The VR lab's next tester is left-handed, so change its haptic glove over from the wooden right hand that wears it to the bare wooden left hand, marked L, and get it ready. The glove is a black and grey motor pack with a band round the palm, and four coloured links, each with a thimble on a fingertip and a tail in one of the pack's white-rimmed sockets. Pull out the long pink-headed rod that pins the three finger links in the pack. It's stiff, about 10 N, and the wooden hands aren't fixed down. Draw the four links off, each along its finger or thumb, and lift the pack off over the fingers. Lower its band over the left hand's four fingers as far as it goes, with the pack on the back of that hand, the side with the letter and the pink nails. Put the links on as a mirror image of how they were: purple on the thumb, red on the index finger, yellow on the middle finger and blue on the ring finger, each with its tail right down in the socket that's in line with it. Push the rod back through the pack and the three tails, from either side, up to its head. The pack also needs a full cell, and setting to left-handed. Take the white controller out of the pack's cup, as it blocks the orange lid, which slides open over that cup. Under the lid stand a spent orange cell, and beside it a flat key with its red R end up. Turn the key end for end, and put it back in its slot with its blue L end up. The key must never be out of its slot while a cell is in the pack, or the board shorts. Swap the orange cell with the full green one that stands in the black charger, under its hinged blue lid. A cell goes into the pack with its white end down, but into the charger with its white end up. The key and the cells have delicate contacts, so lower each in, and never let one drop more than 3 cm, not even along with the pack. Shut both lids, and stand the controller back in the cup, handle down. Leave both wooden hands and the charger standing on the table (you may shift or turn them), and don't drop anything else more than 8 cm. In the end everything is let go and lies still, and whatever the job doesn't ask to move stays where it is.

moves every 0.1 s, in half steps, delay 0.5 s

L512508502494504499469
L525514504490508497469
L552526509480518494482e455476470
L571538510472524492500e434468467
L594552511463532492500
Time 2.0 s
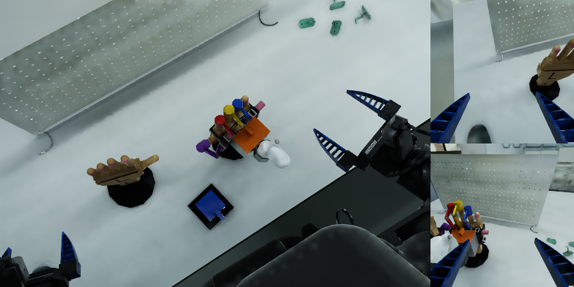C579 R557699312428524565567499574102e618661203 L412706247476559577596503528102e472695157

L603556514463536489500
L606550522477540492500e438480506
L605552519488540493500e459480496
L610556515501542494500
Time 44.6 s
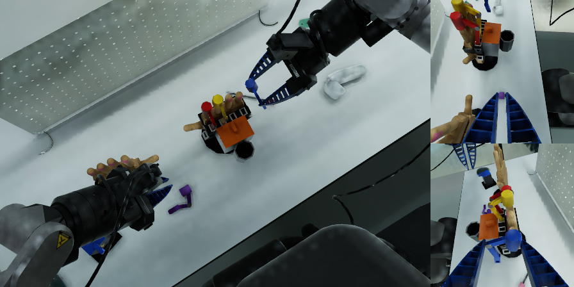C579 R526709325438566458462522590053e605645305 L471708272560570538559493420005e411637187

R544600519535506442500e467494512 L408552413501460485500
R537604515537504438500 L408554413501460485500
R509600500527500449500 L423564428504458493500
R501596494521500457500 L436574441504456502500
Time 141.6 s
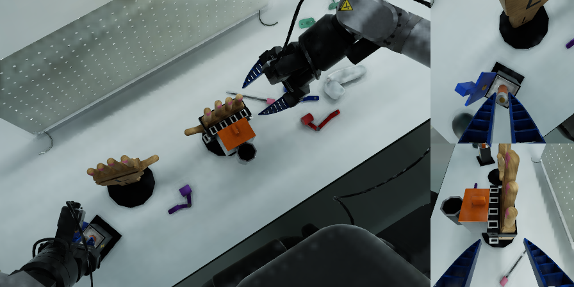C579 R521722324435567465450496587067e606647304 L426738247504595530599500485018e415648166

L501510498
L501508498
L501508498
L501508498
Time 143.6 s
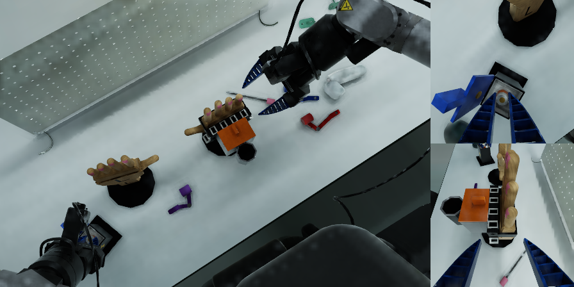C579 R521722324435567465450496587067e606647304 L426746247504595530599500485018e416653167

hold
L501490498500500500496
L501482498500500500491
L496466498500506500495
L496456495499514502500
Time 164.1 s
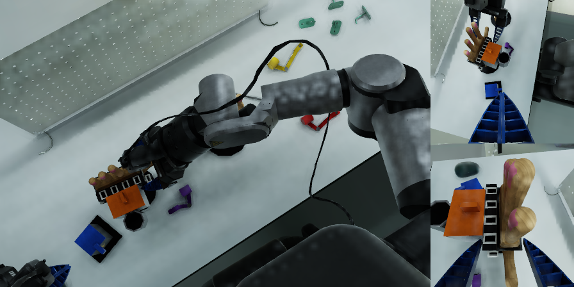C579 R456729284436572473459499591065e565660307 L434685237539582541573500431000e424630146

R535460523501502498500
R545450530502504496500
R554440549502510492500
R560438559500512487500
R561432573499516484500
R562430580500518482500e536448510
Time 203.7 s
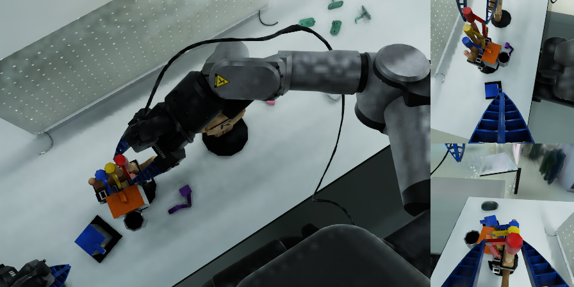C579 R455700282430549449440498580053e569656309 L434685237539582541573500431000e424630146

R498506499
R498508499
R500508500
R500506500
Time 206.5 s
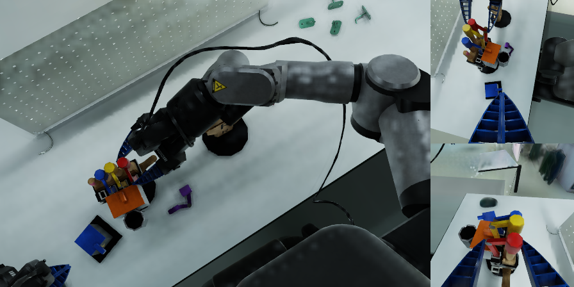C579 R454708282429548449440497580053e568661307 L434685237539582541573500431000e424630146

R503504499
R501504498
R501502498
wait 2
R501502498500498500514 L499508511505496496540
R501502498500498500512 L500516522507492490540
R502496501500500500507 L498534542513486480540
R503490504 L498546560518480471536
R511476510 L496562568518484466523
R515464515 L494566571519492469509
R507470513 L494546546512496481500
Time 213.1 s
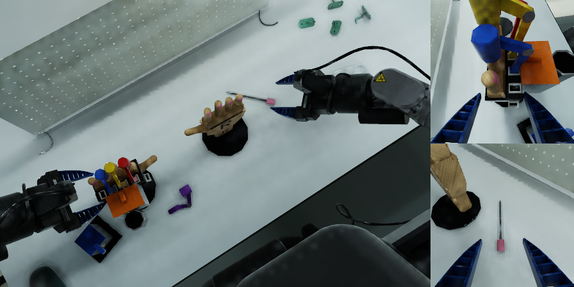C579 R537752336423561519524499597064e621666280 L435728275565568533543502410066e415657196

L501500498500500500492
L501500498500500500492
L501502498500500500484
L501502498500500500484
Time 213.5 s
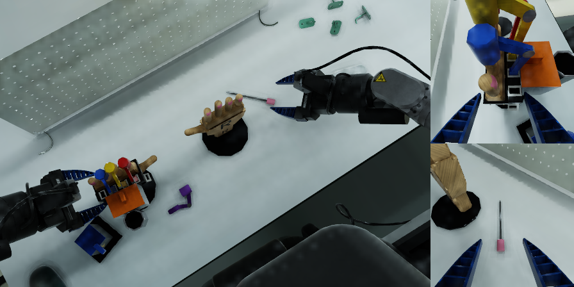C579 R537752336423561519524499597064e621666280 L435728275565568533543502410066e415657196

L501502498500500500484
L501502498500500500484
L501502498500500500492
L501502498500500500492
L500502500500500500492
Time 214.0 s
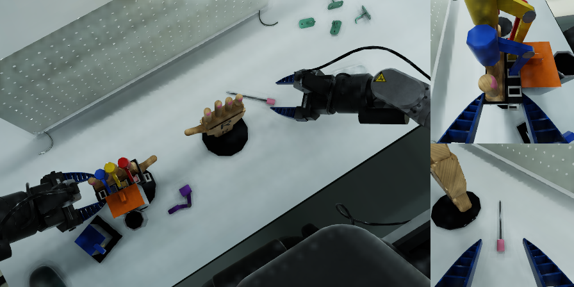C579 R537752336423561519524499597064e621666280 L435728275565568533543503410053e415657196

hold
hold
hold
R500500500500500500495
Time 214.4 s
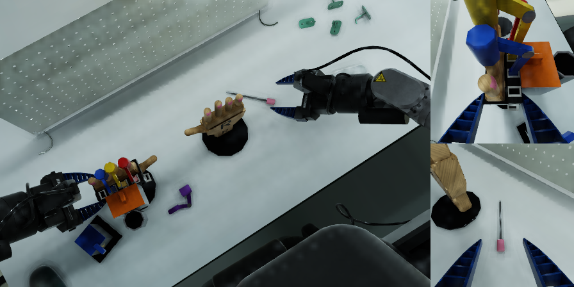C579 R537752336423561519524499597064e621666280 L435728275565568533543503410053e415657196

R500502500500500500495
R499512497500500500492
R499522497500500500492
R499534497500500500492
R499540497500500500492
R496536498500500500492
R497530501500500500492
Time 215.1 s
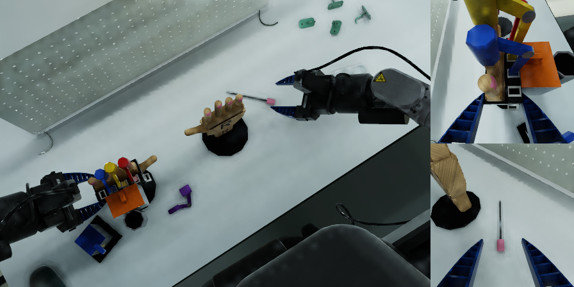C579 R537753336423561519524499597058e620667279 L435728275565568533543503410053e415657196

R499518502500500500492
R502512501500500500492
R502504501500500500493
hold
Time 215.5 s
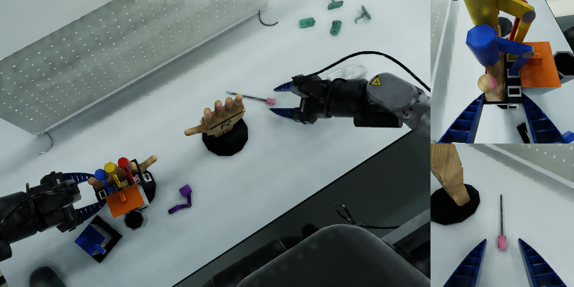C579 R537760336423561519523499597047e617672278 L435728275565568533543503410053e415657196

hold
hold
hold
R500500500500500500465
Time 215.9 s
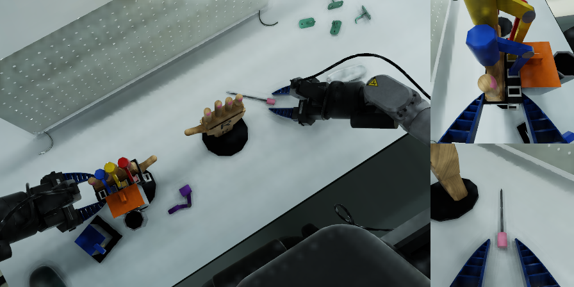C579 R537763336423561519523499597036e615674278 L435728275565568533543503410053e415657196

R500500500500500500465
R500500500500500500479
R500500500500500500486
R500500500500500500486
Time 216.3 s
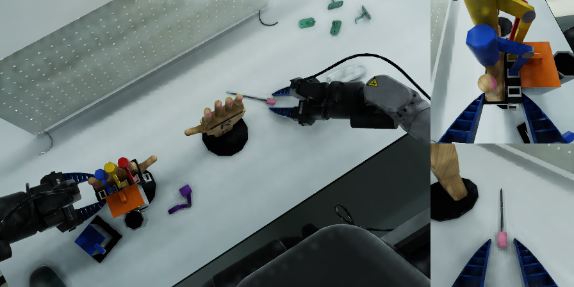C579 R537763336423561519523499597035e615674278 L435728275565568533543503410053e415657196

R500500500500500500486
hold
hold
hold
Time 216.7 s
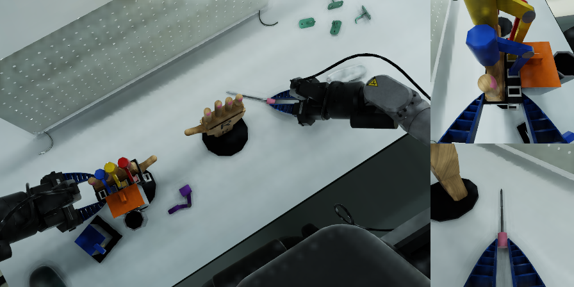C579 R537762336423561519523500597014e615674278 L435728275565568533543503410053e415657196

hold
R500492500
R500482500
R507470490504500497490
R514462478506500497490
R529464450514496494490
R541468431522494493490
R547476407524492492490
R547480398529492493490
R519474399527482496490
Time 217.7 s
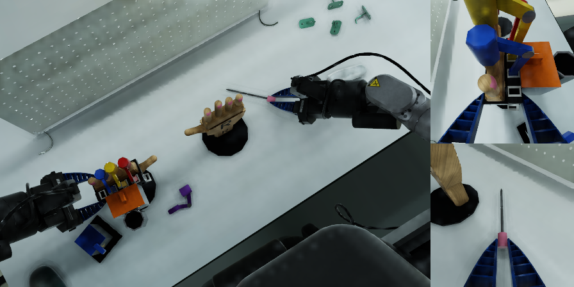C579 R537756335424561521524497597014e621669275 L435728275565568533543503410053e415657196

R492464408523474503490
R455450427522462509490
R432446435519454512490
R412442453522454514490
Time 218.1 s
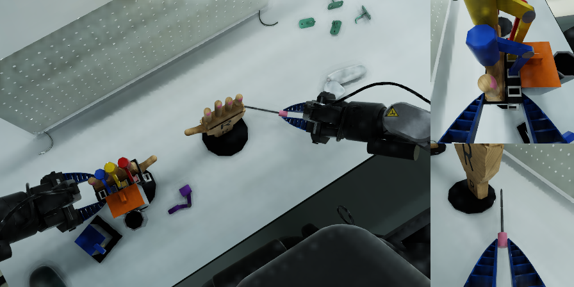C579 R545750319425560529517476595014e631663263 L435728275565568533543503410053e415657196

R402446467527460514490
R392454482532468512490
R386460494534474513490
R381464503535480514490e453556529
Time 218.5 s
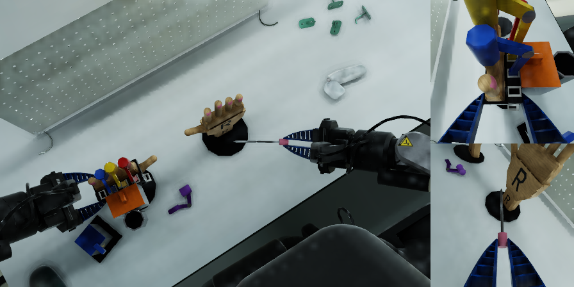C579 R538742302416553516493461592014e633663253 L435728275565568533543503410053e415657196

R382466506536484512490e444558529
R393470502530488511490
R404474497524490510490
R431486493514492507490
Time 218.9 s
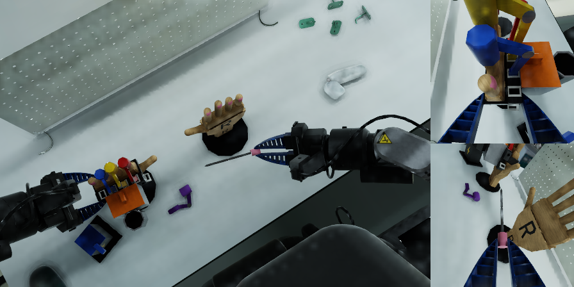C579 R517733298410543505476441577014e628669258 L435728275565568533543503410053e415657196

R449492489507496504490
R471498491
R481496490
R491498495
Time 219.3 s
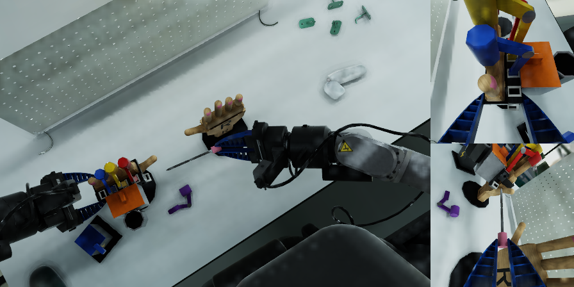C579 R496727299407535506474423559014e619678264 L435728275565568533543503410053e415657196

R496498498
hold
hold
R498498499
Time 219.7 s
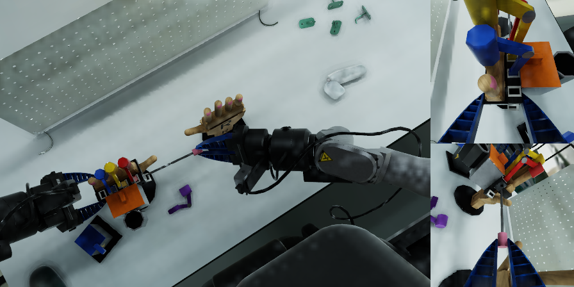C579 R489727297406534505475421556014e615681267 L435728275565568533543503410053e415657196

R496498500
R490498497499502497490
R487498495
R485496490
R488498493
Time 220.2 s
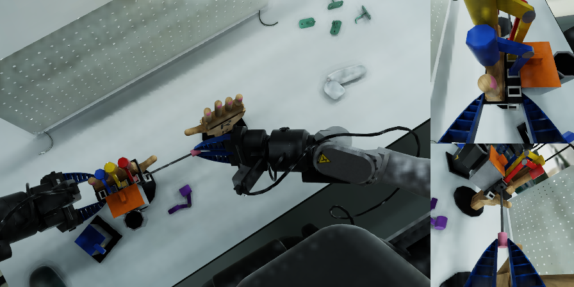C579 R489726297406534505475421556014e614681267 L435728275565568533543503410053e415657196

R488498489
R489498487e492512485 L504500500
R490498488 L507500499
R492498489 L507500499
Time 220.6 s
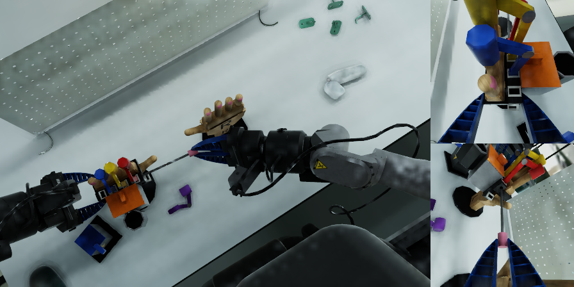C579 R487726297407535507474421556014e613682266 L435728275565568534544503410053e415657196

R495498488 L509500500
R495498488 L509500500
R495498488 L509500500
R495498488 L509500500
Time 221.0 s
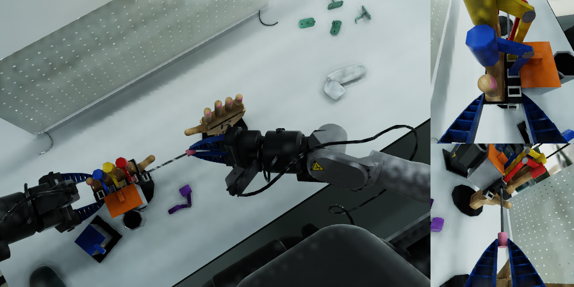C579 R486726297407536507474421556014e612684265 L434728275564569534544503410053e415657196

R495498488 L509500500
R495498488 L509500500
R488498485 L509500500
R482498484 L509500500
R477496479 L511500501
R475494475495496504490 L512500502
R472494472495496506490 L514500503
R468492470497496505490 L516500504
R469494473 L514500503
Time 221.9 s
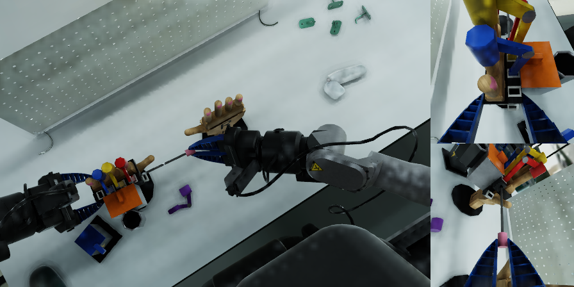C579 R485727297407536508474421556014e611685264 L433728275564569534544503410053e415657195

R481498490501500498490 L505500498
R482500491 L505500498
R484500492 L504500500
R486502493 L504500500
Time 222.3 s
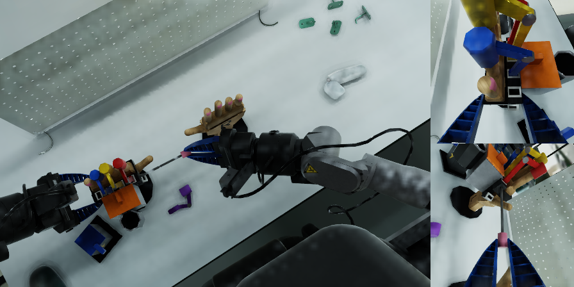C579 R481726294406534506475421557015e608687263 L434728275564569534544503410053e415657195

R484502492 L504500500
R484502492 L504500500
R484502492 L504500500
R482502491 L504500500
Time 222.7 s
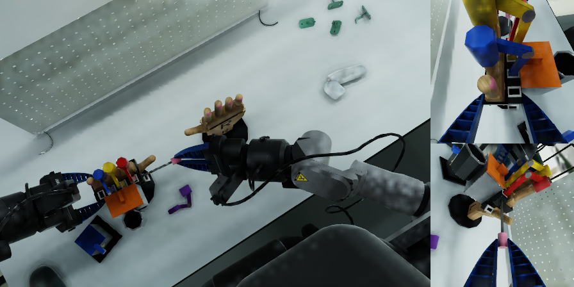C579 R477726292406534506475421556014e604690260 L435728275564569534544503410053e415657196

R482500491 L504500500
R481500488498496499490 L504500500
R481498485498492499490 L504500500
R481498481498494499490 L505500498
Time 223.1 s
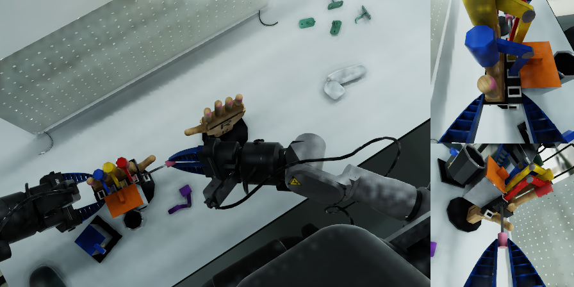C579 R474726290406534506475421556015e601692258 L435728275564569534544503410053e415657196

R481496476 L507500499
R482498479498500499490 L507500499
R482500482498502499490 L507500499
R490500485 L507500499
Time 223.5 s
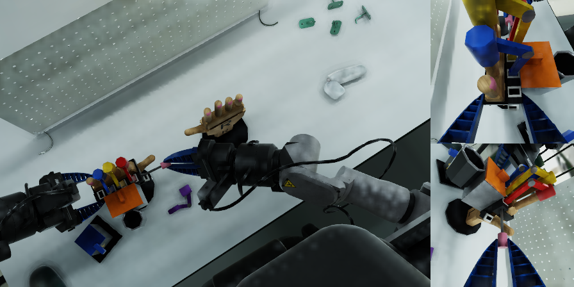C579 R471726290407535505473421556014e599693257 L434728275564569534544503410053e415657196

R490500488 L507500499
R487500486 L507500499
R485500485 L507500499
R487498486499494502490 L507500499
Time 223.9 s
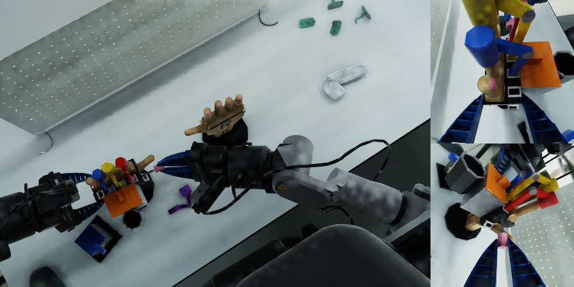C579 R468725287407536505473421555015e596694256 L434728275564569534544503410053e415657196

R487498486499494502490 L507500499
R488500489501498498490 L507500499
R488502489 L507500499
R492500489 L507500499
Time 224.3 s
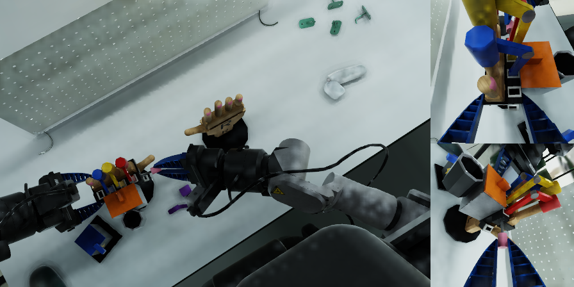C579 R466725287407536506473421556015e593695254 L434728275564569534544503410053e415657196

R493502492 L507500499
R491502491 L507500499
R489500490 L507500499
R491500491 L506500501
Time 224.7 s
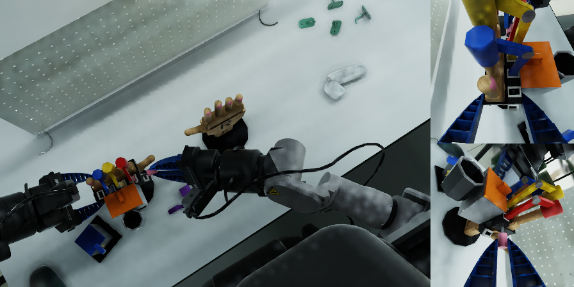C579 R464725286407536505472421554014e592696255 L434728275564569534544503410053e415657196

R494500490496498503490e506496519 L506500501
R494500490e507496517 L507500499
R493500492 L507500499
R491500491500502500490 L506500501
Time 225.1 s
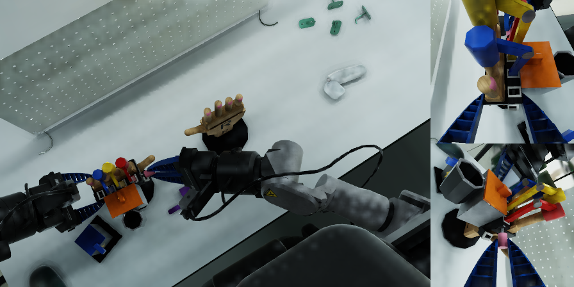C579 R463725285407536505472421555014e591696254 L434728275564569534544503410053e415657195

R489500490 L504500500
R491500491 L504500500
R493500492497496501490 L506500501
R496500491 L507500499
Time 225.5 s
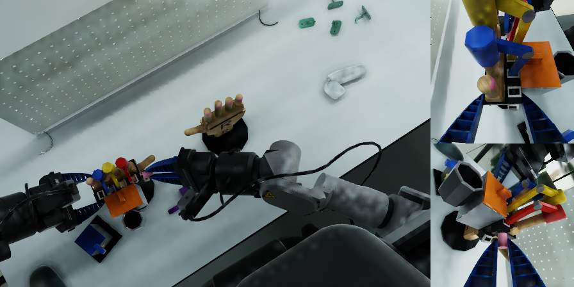C579 R462725284407535504473421556014e591696255 L434728275564569534544503410053e415657195

R496500491e503496515 L507500499
R496500491e502498510 L507500499
R496498491 L507500499
R496498491 L507500499
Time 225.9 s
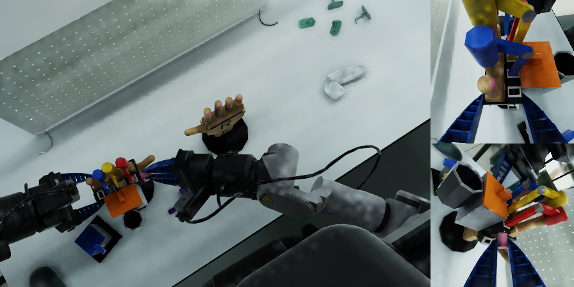C579 R461726284407535505473421556015e590696255 L434728275564569534544503410053e415657195

R496498491 L507500499
R496498491 L507500499
R496498491 L507500499
R497498492500498500540 L509500500
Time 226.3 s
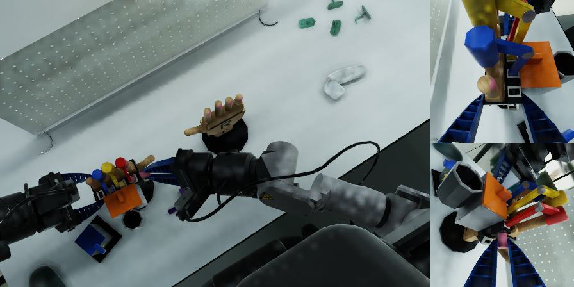C579 R461726284407535505473421556015e590696256 L434728275564569534544503410053e415657195

R500498491500498500540 L509500500
R507498495500500500540 L507500499
R516500499500500500526 L505500498
R531498501498500499512 L504500500
R541494499496500498500 L504500500
R548510491483498493500
R550526486472494490500
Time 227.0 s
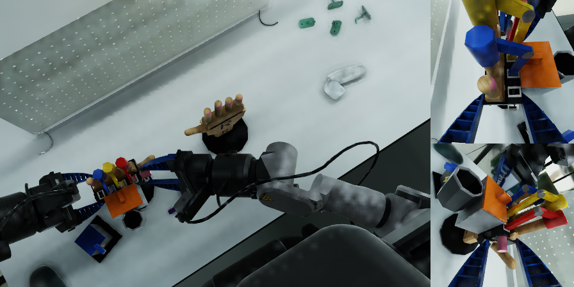C579 R461725283406535504473421555056e591696256 L434728275564569534544503410053e415657196

R543552482459492483500
R535572480448490479500
R528584476440486477500
R526590477439486475500
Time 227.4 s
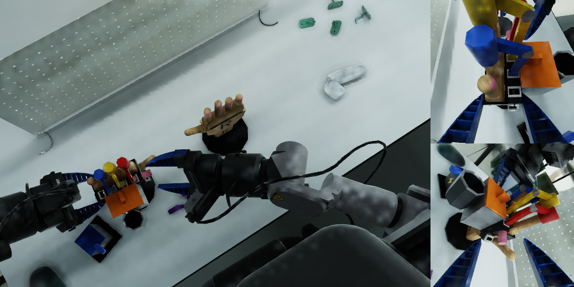C579 R468724282407536501472425560067e596694258 L435728275565568534544503410053e415657196

R522580480442488476500
R516570479448490479500
R508550489465494486500
R505532496478496491500
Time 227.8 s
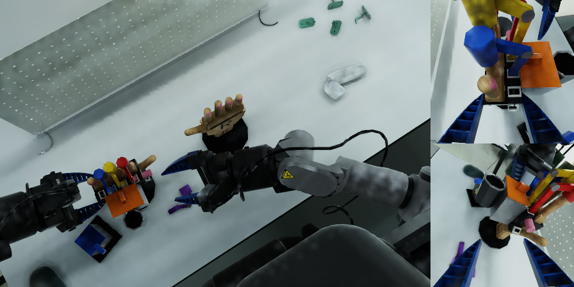C579 R475736275412543478459457580067e597691267 L435728275565568534544503410053e415657196

R501514498488498496500
R499504502
hold
hold
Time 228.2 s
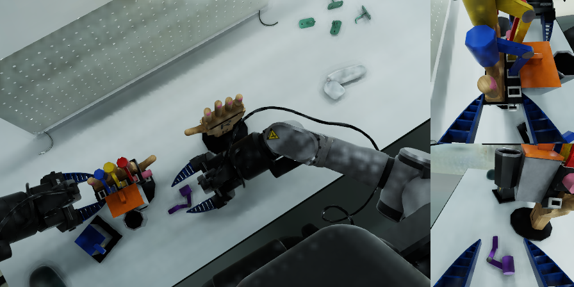C579 R479750271421543455449495586067e589691274 L435728275565568534543503410053e415657196

hold
R502506501
R501512503
R501522503
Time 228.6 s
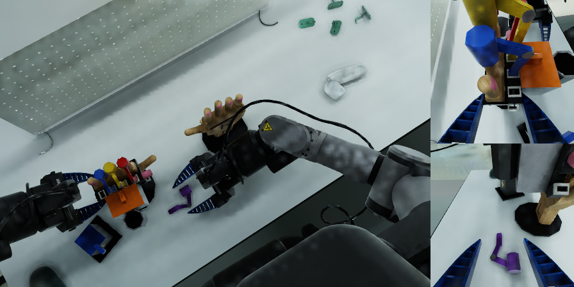C579 R479751271422542453448500585067e585691275 L435728275565568533543503410053e415657196

R502530505
R503536504
R502538505
R501530503
R501522503
R500514500
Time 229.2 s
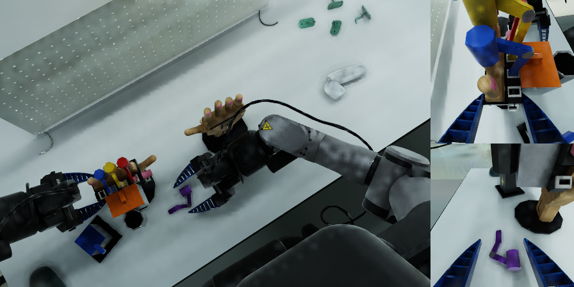C579 R479756271422541452447499585067e582692274 L435728275565568533543503410053e415657196

R500508500
hold
hold
hold
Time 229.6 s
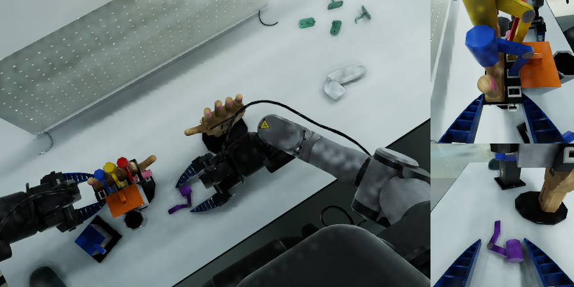C579 R480762272422542453448500585067e578693274 L435728275565568533543503410053e415657196

hold
R500502500501502498495
R500502500501502498495
R503502499500500500492
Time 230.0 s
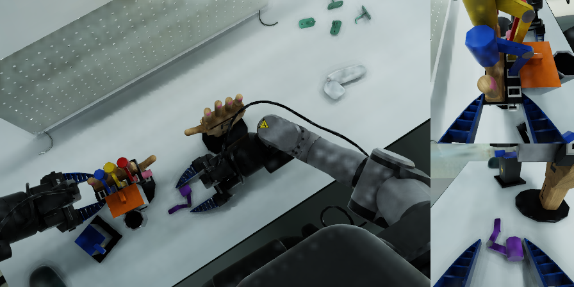C579 R480763272422541453448500585067e577693274 L435728275565568533543503410053e415657196

R504502500500500500492
R503502499501500498492
R503502499501500498492
R504502500500500500492
R504502500500500500492
R504502500498500499495
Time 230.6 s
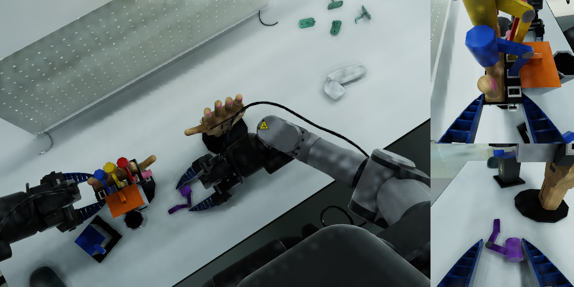C579 R479763272422542453448500586058e577693273 L435728275565568533543503410053e415657196

R503502499498500499495
R502502501501500498506
hold
hold
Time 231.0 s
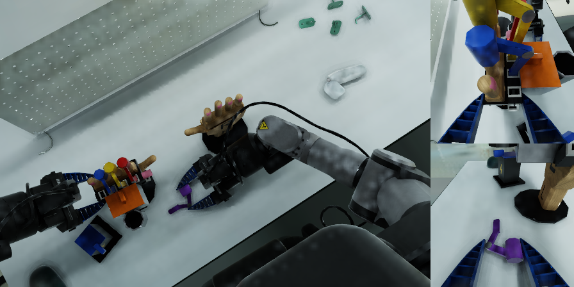C579 R479762272422542453448499586053e578693273 L435728275565568533543503410053e415657196

R504502500
R504502500
hold
hold
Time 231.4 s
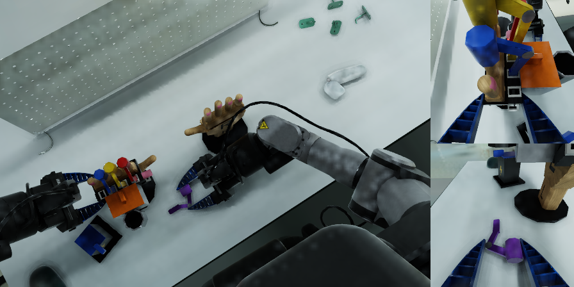C579 R479762272422542453448500586053e578693274 L435728275565568533543503410053e415657196

hold
R503494499
R501484498
R497460501
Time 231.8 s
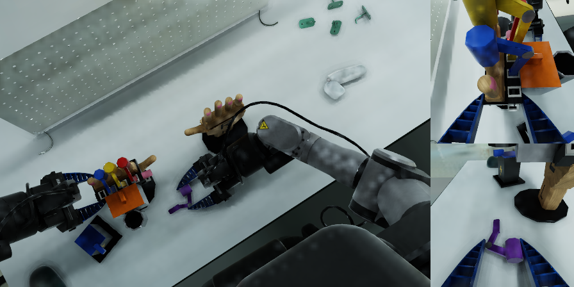C579 R479762272422542453448500586053e578693274 L435728275565568533543503410053e415657196

R496442503505500498500
R494420511514500494500
R491404513521498491500
R485392519527498483500
R482388525533500477500
R482394529529500466500
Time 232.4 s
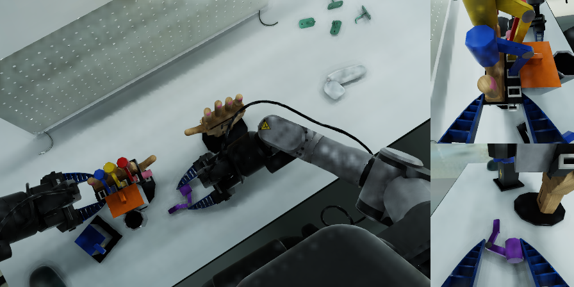C579 R479756273423544455449500586053e583691276 L435728275565568533543503410053e415657196

R486408531523502456500
R487426541519504447500
R487438541514508439500
R485444542507512447500
